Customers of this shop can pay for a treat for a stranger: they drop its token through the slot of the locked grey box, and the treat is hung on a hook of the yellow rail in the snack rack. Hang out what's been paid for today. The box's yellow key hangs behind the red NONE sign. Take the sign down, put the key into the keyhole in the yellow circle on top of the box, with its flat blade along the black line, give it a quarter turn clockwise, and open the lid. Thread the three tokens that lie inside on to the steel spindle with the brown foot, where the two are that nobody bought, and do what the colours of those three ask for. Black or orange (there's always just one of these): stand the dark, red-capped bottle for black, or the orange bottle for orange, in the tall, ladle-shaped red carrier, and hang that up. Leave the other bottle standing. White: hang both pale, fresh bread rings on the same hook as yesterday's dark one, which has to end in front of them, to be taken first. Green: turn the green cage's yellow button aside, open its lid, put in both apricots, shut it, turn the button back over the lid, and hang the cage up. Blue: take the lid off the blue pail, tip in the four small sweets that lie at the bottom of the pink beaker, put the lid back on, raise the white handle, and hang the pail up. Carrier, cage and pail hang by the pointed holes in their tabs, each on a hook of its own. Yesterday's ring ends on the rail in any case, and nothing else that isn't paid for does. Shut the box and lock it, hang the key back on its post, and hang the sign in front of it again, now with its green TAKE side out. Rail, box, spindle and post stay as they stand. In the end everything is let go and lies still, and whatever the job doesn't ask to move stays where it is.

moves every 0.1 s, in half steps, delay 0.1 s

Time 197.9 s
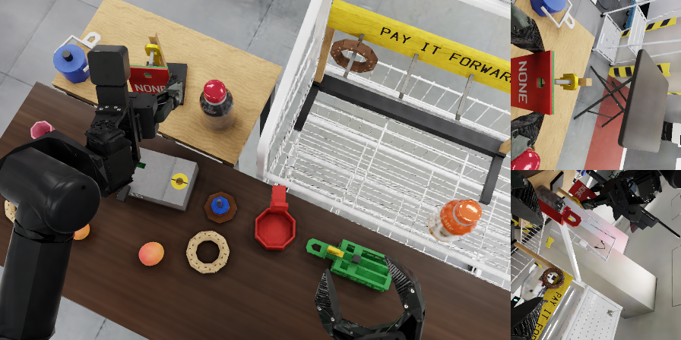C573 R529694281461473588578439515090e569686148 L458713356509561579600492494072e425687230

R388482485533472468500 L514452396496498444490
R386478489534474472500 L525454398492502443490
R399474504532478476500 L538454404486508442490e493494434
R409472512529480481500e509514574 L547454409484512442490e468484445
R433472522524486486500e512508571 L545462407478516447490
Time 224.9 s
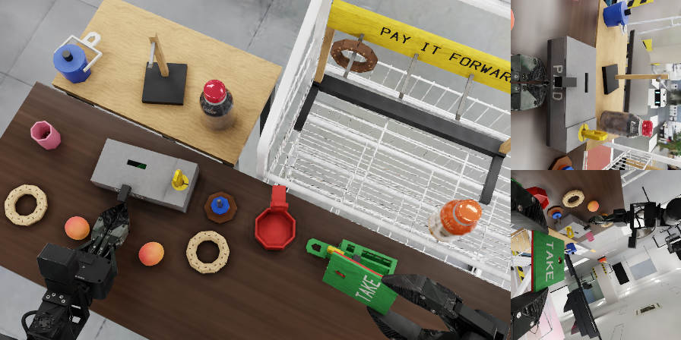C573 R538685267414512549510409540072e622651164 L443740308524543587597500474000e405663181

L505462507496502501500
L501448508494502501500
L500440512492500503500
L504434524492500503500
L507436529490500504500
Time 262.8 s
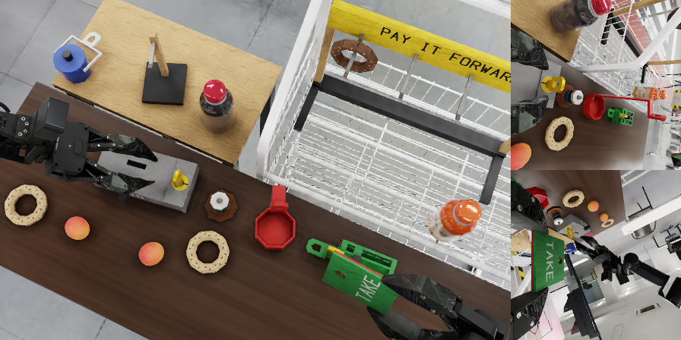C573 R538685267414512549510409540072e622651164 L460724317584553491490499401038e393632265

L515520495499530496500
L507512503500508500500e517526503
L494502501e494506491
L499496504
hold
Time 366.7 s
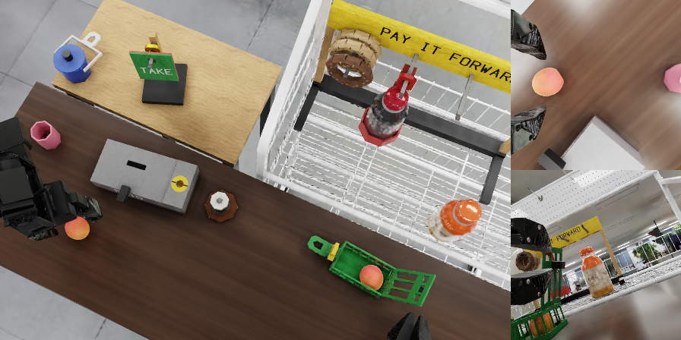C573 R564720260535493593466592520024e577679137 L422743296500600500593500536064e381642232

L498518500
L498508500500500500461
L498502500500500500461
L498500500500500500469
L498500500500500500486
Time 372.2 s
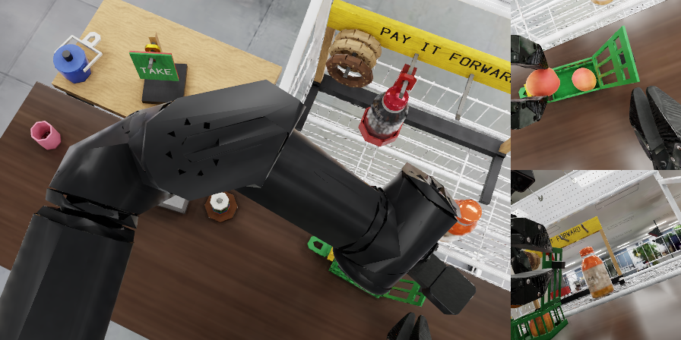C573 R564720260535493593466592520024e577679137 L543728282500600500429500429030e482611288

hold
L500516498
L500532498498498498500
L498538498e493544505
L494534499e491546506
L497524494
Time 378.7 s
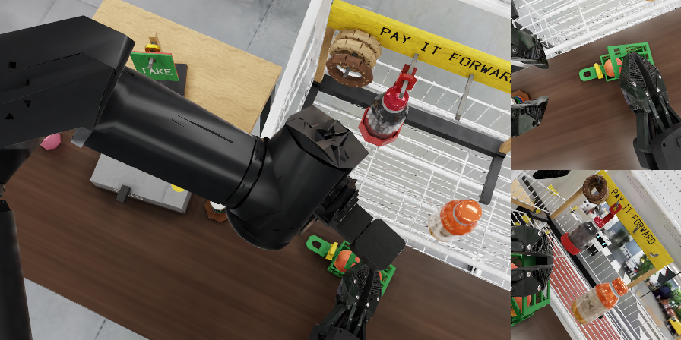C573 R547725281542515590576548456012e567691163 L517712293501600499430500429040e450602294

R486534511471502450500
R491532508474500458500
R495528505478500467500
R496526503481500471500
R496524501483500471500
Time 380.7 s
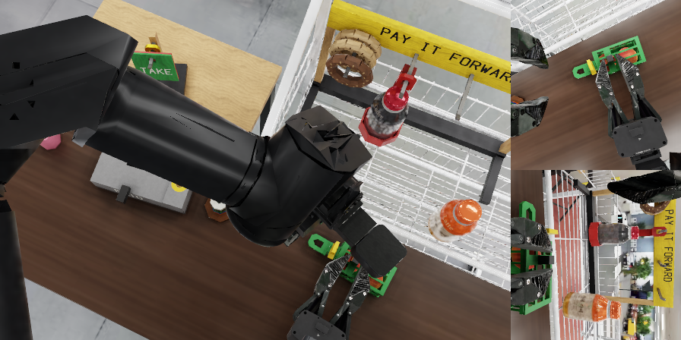C573 R544732282550518585586499449024e566691167 L521713291502600495420499441040e451601293

R486472480 L539508501487566498494
R488462468501480506500 L540516505487566498489
R488450457500460510500 L539526501488566500492
R520448440490452510500 L536536498486564500489
R541442432481448509500e669390424 L536542496486564498492
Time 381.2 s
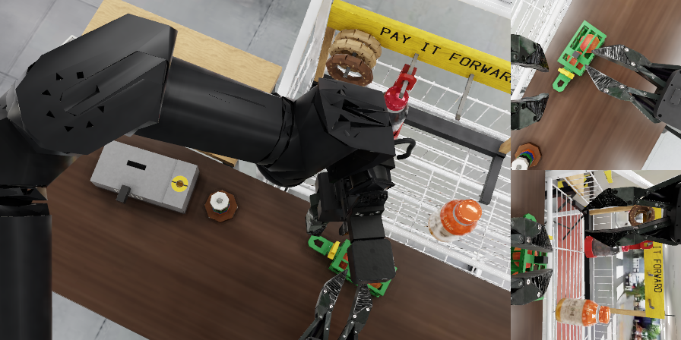C573 R542722273528523593596502471024e584681157 L532717289496598483400497507028e462608293

R564442434472458505500e662366441 L523550492486564498495
R573444442468470502500 L512556488484562499500e570598482
R562452459471482499500 L505536493490534500500e536574488
R554462472475490496500 L507516495496506501500
R529478489487496498500 L506500497
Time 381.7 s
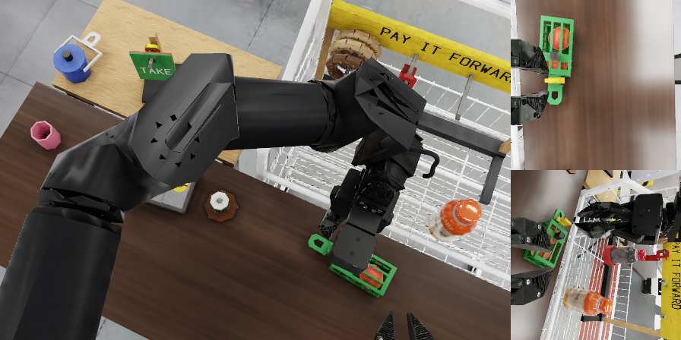C573 R558713258504550587600501494024e615655148 L535725288488596477411500546024e475623291

R511484504 L504502497
L501502496
L501500496
hold
hold
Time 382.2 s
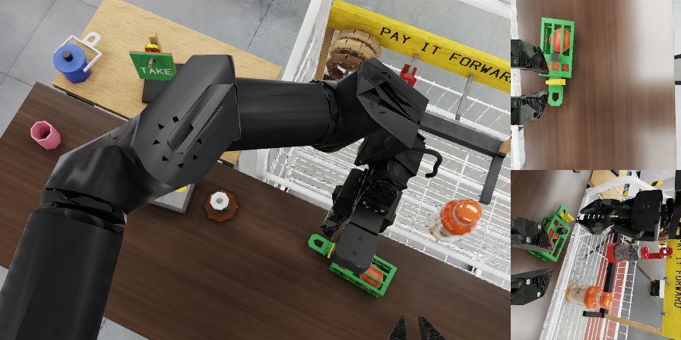C573 R559712258504550587600500495024e618649148 L536725288488596477411500546024e475624291

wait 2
L497524494500500498493
L494548491500500498493
L492544489500500502495
L495526495
L500510498500500500482e492520499
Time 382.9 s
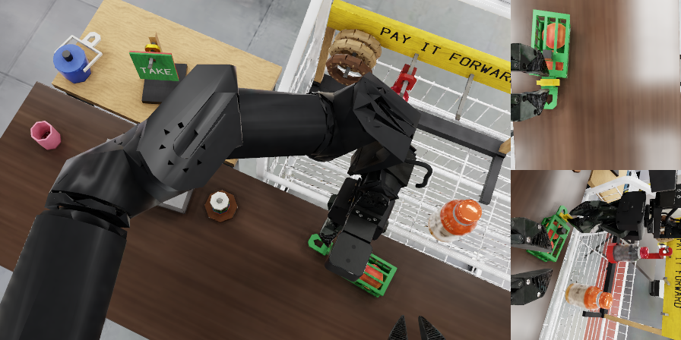C573 R559712258504550587600500495024e618649148 L535732286488596476411500546018e475627290

L498504502500500500482e490516502
L502500500500500498489
L500500500500500500495
L500500500500500500495
L500500500500500500495
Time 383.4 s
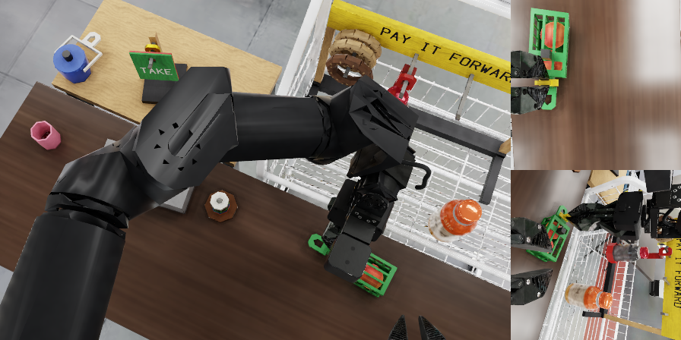C573 R559711258504550587600500495024e618649148 L535733286488596476411500546006e474629291

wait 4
L502500500500476500495
L502502500500454500495
L494502501500446500495
L494502501500446500495
L494502499500446500495
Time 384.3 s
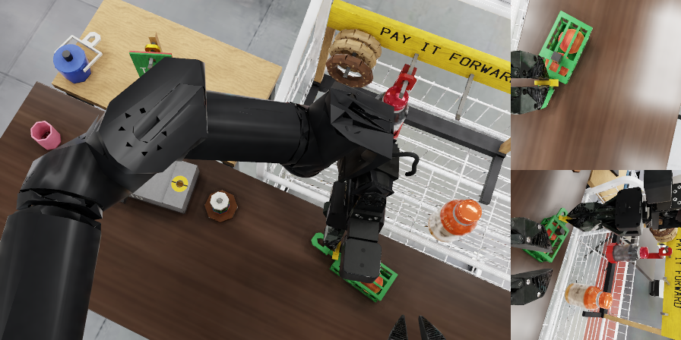C573 R559711258504550587600500495025e618649148 L536733286498596474401501510006e465628293

L494502501500444502495
L494502501500446502495
L494502499500446500495e456510502
L494502499500444500495e460514501
L495502497498444500495
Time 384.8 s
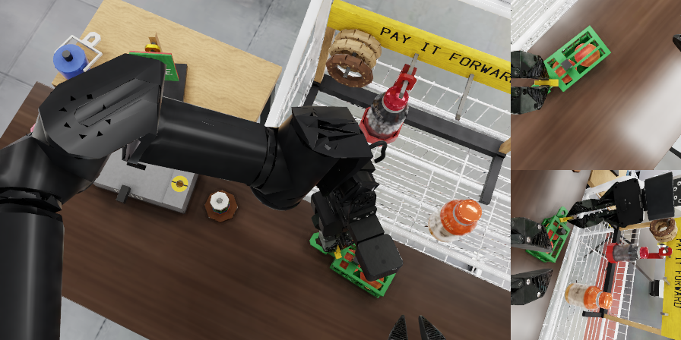C573 R559711258504550587600500495025e618649148 L536733286510597476407501465006e455628294

L497502496498446500495
L497502496498446500495
L499502496498446500495
L499502496498446500495
L499502496498444500495
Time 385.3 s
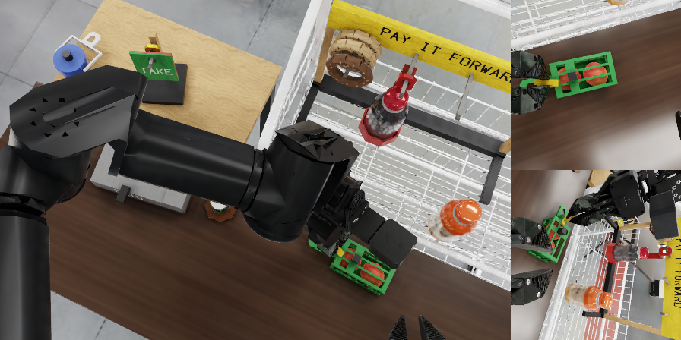C573 R559711258504550587600500495025e618649148 L535733287521597485440501420006e449633293

L499502494498444498495
L499502494498468498495
L499502494498492500495
L497502494
L497502496
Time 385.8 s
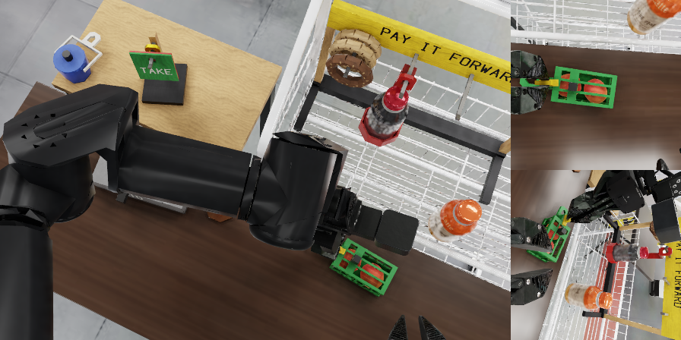C573 R559711258504550587600500495025e618649148 L536733287525596491461501408006e448640292

L497502496
L497502496
L497502496
L497502496
L497502496
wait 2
L498502498500500500514
L498502498500500500514
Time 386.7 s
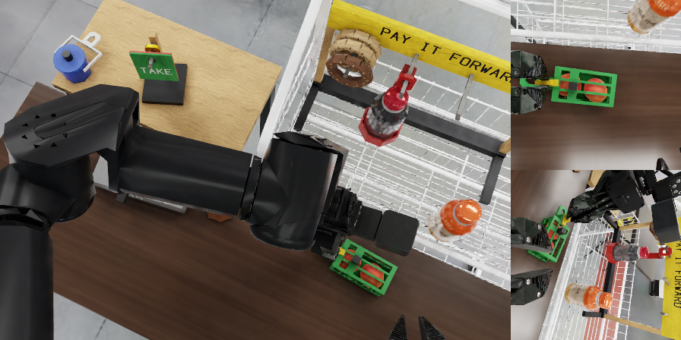C573 R559711258504550587600500495025e618649148 L535733286524597490461501408007e448640292

L500502500500500500511
L503498506500500500505
L503496506
L503496504
L503498504
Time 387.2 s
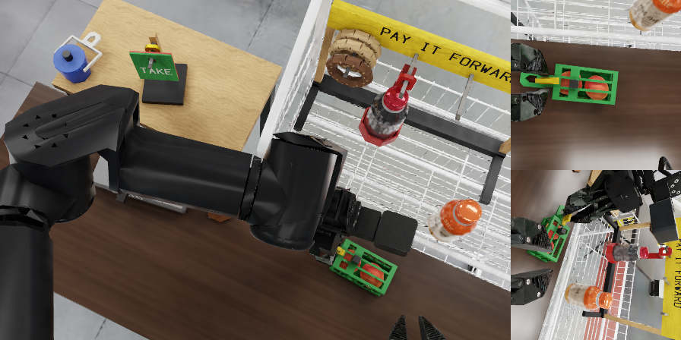C573 R559711258504550587600500495025e618649148 L535734286524597489461499408018e448640292

hold
hold
hold
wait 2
L498480500
L496462501
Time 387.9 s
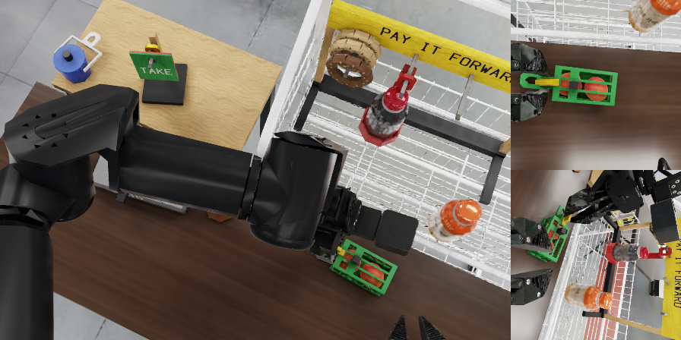C573 R559711258504550587600500495025e618649148 L535733286524597489461500408018e447640292

L497450505
L495452505
L491460506500504498500
L487468506498508498500
L472490515498510500510e474462504
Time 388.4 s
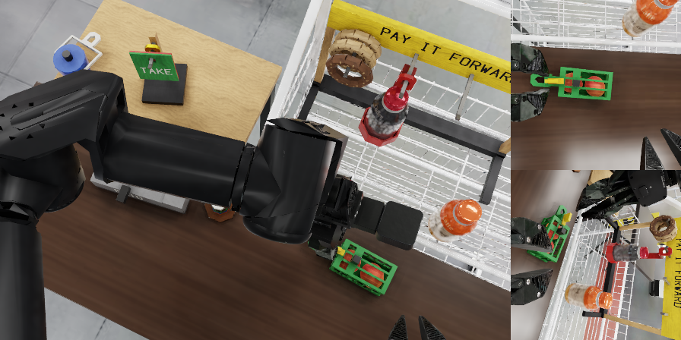C573 R559711258504550587600500495025e618649148 L533722287524596487458499409018e444634293

L465506518498510500510e468470502
L461534523498508500521
L469552520497510496516
L477562510497506496512
L488562502499502496506
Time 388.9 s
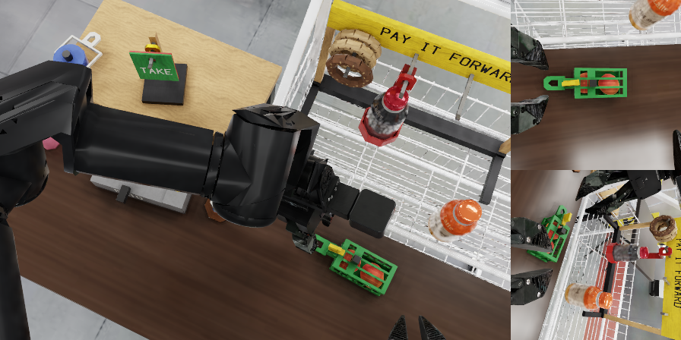C573 R559711258504550587600500495025e618649148 L527728291526595484450499413038e438631293

L497536494
L495514497
hold
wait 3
L507526495
L514550489500496498500
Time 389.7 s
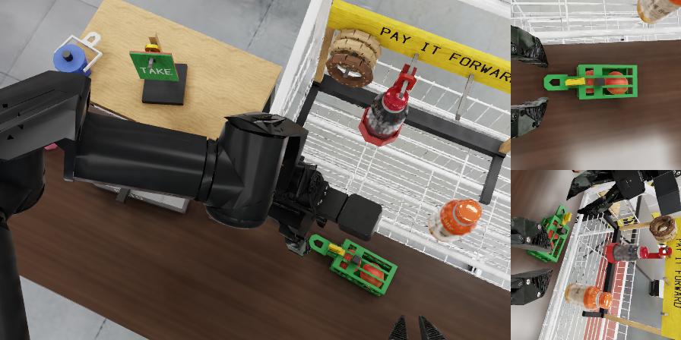C573 R559711258504550587600500495025e618649148 L528735291527595484450500414042e438635292

L511552484498496500496
L508542486
L507526495
L501520496
L502510498500498500473
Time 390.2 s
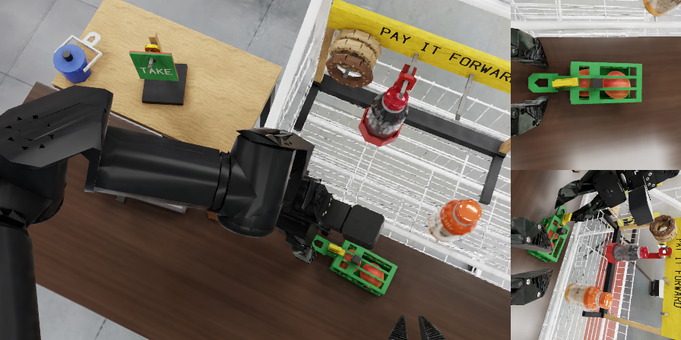C573 R559711258504550587600500495025e618649148 L530744289528595484451500413039e441640291

L501504496500498500473
L499500496500500500479
L500500498500500500487
L500500498500500500487
L500500500500500500487
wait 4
L504470497509500517490
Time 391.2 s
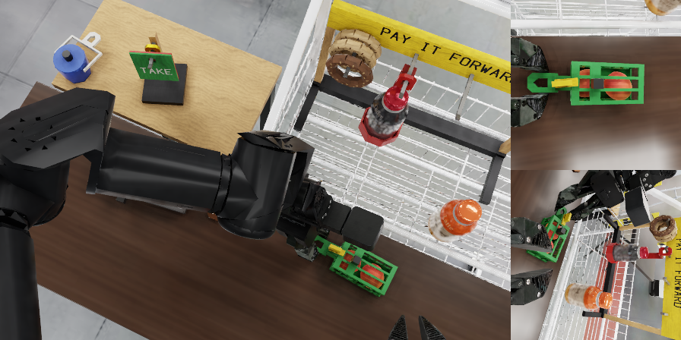C573 R559711258504550587600500495025e618649148 L530745289528595485452500412026e443640291

L508442497518500535490
L527420493522504535490
L530418495522504531490
L528420507525530518490
L532418519531556505490
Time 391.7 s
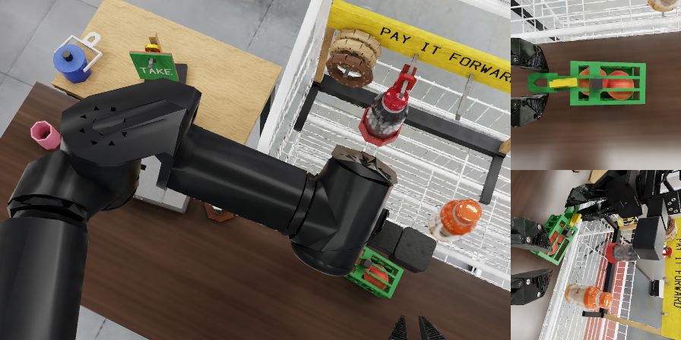C573 R559711258504550587600500495025e618649148 L531731287501600499449500414026e463631292

L530416543537566504490
L539414550537566504490e536368488
L550408566541564503490
L552404576543562503490
L560404577545556504490
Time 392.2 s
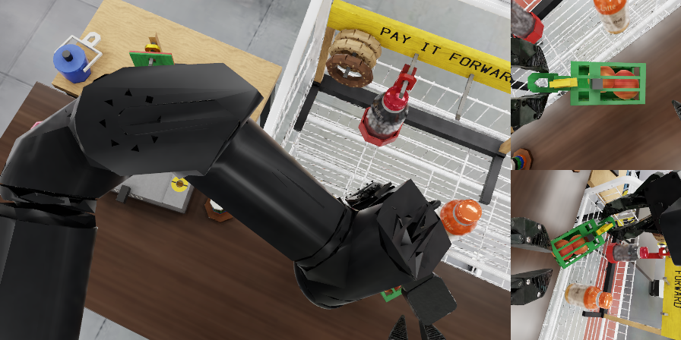C573 R559711258504550587600500495025e618649148 L545708299509595531408520465026e474601289

L564408576546550506490
L581418569548548508490e537458469
L587424570552544509490e543478470
L588448560551544511490
L582460563553542515490
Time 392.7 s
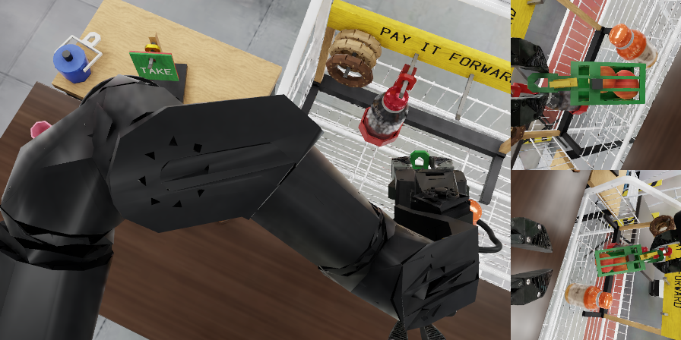C573 R559711258504550587600500495025e618649148 L566688316523575562403516517026e482590283

L558488563545534514490e508570523
L540512552535528514490
L516512532517514507490
L504504511504502501490e499516504
hold
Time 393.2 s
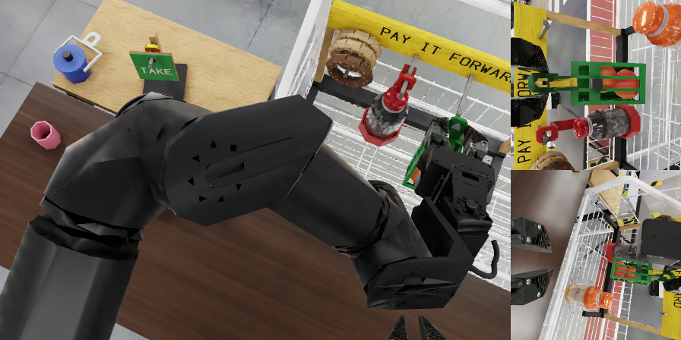C573 R559711258504550587600500495025e618649148 L575687326531560574408500539026e485599285

L503496504
L503496504
L502496502
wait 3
L501500506504500499490
L502504512508500499490
L500508510506498499490e495532509
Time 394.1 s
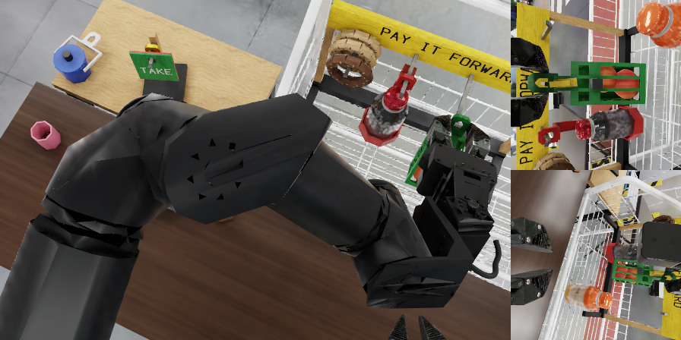C573 R559711258504550587600500495025e618649148 L575686327532557576408500538026e485602285

L501510508e488536514
L504510510502500500490
L503506508
L501508508502500500490e490532510
L504508510504500497490e486540513
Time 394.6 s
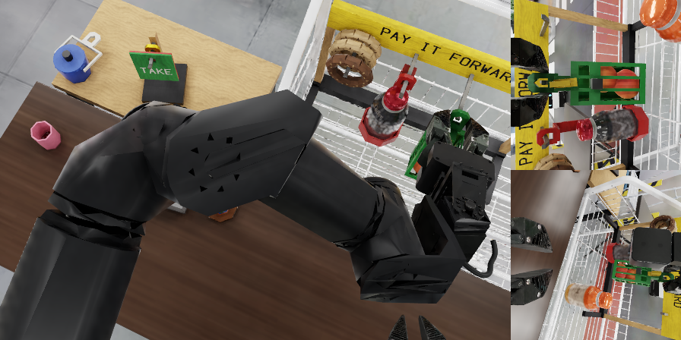C573 R559711258504550587600500495025e618649148 L576687329532555578408499538026e484608287

L499510508
L503508508506500497490
L506504511513500496490e498540502
L500500500500500500490
L500500500500500500490
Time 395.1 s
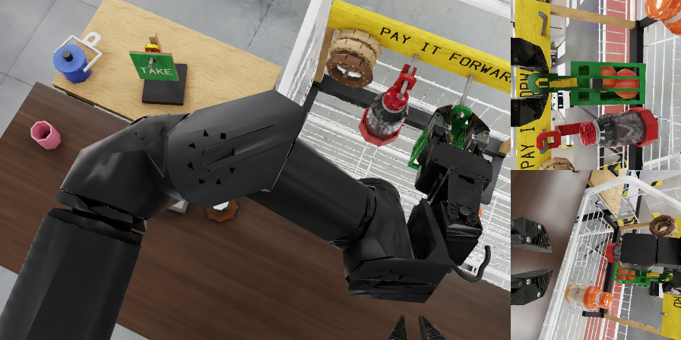C573 R559711258504550587600500495025e618649148 L576690331532551580407499538026e483614288

L505490503
hold
hold
Le506492497
Le506492497
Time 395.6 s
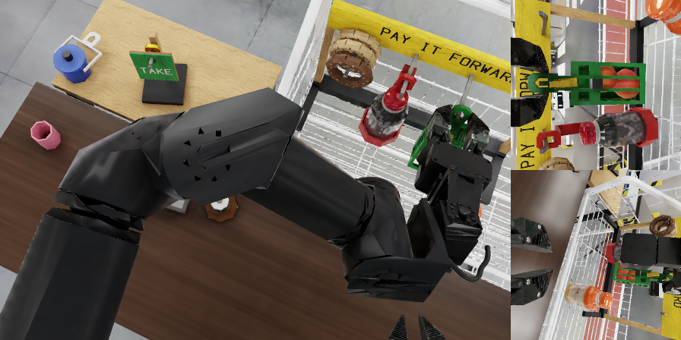C573 R559711258504550587600500495025e618649148 L577689332533549581407499538026e482615288

hold
hold
L503504504504500497490
L503506508508498497490
L502508510508498497490
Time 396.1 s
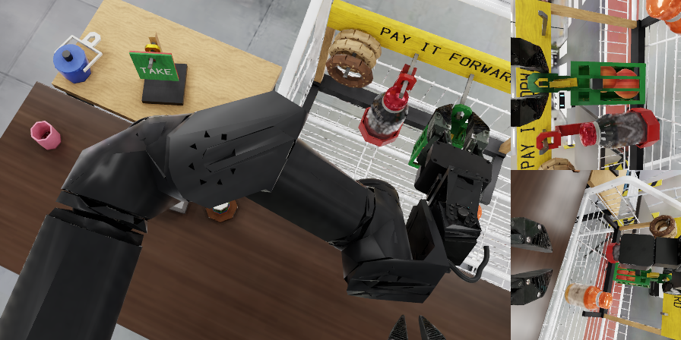C573 R559711258504550587600500495025e618649148 L577688332533547582407499538026e483615288

L502508510508500497490e490542504
L501506508e487536506
L497508505
hold
hold
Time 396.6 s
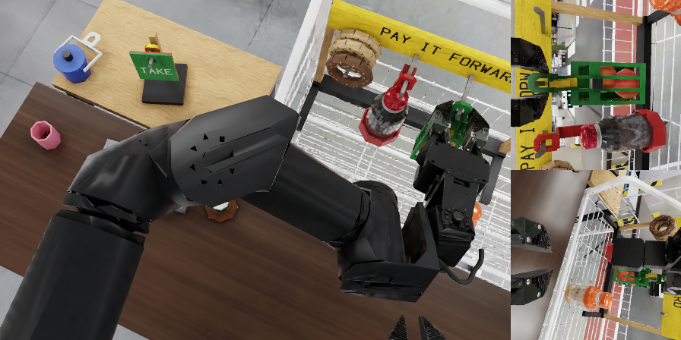C573 R559711258504550587600500495025e618649148 L578689334534543584407499538026e483621288

hold
L504502511508498497490
L508502523517498493490
L507508517513500496490
L502512510e490538500
L503504506502500500514e484530503
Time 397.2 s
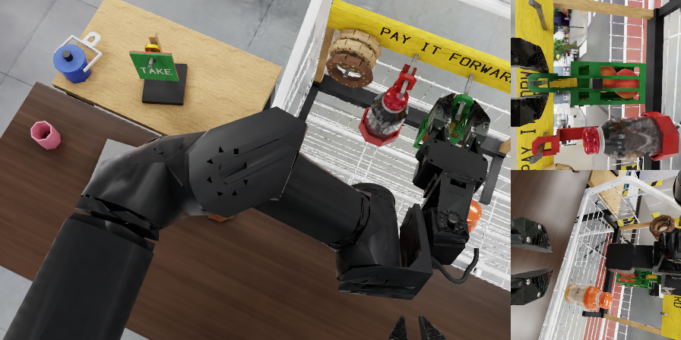C573 R559711258504550587600500495025e618649148 L579689337535535587407499537026e484625287

L497504505500498498514
L500502498500500498512
L498504498498500500506
L500506498
L500504498
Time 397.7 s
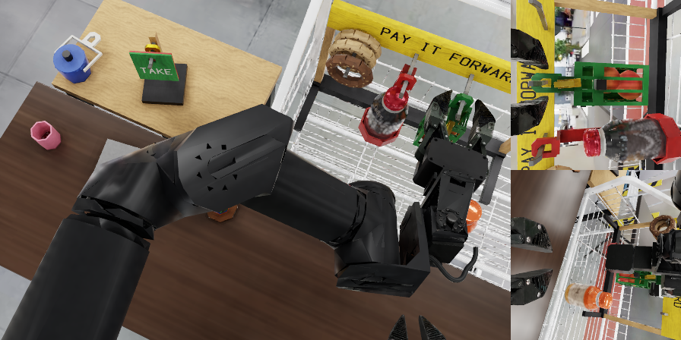C573 R559711258504550587600500495025e618649148 L579689338535534587407500537039e482628288

hold
hold
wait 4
R500500500500500500519 L493490483
R500500500500500500519 L486480464
R500500500500500500533 L484474456
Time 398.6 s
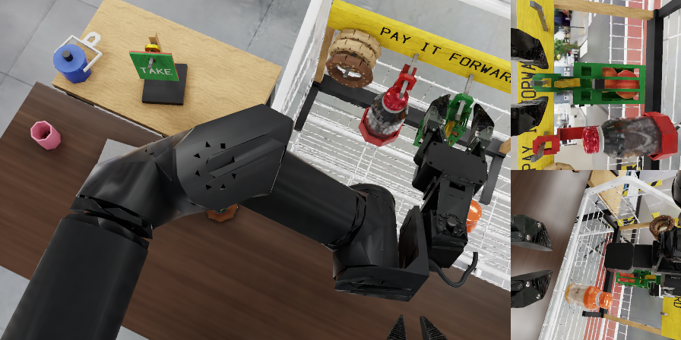C573 R559711258504550587600500495037e618649148 L578688334535535587407500537039e481627288

R500500500500500500525 L483476458e479504508
R500500500500500500534 L483476460e477508508
R500500500500500500525 L483480458
R500500500500500500517 L477480447500508502515
R500500500500500500507 L468478443503516504515
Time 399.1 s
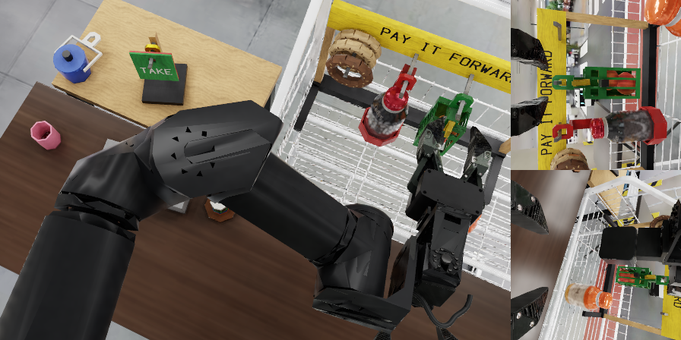C573 R559711258504550587600500495075e618649148 L574683323535535587408499538040e478626290

L453492453501510504533e454496516
L449504462500502502526e461514511
L445512467497492496523
L442514470497486494512
L464512482497490496506
